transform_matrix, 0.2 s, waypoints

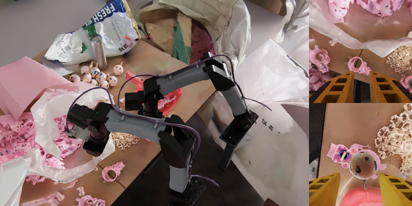R 288 67 69, 3 3 -100, 93 37 4, 59. L 331 318 176, 23 9 -97, 38 -92 0, 19. Camera -165 580 1137, 39 -46 -80, -77 -64 0
right matrix: -0.373 0.927 0.029 0.288 0.928 0.373 0.031 0.067 0.018 0.038 -0.999 0.069; gripper: 0.059
left matrix: 0.895 0.384 0.228 0.331 0.373 -0.923 0.090 0.318 0.245 0.005 -0.969 0.176; gripper: 0.019

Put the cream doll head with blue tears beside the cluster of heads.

right matrix: -0.379 0.924 0.049 0.293 0.925 0.377 0.049 0.070 0.026 0.064 -0.998 0.051; gripper: 0.060
left matrix: 0.896 0.381 0.230 0.331 0.369 -0.925 0.092 0.318 0.248 0.002 -0.969 0.177; gripper: 0.020
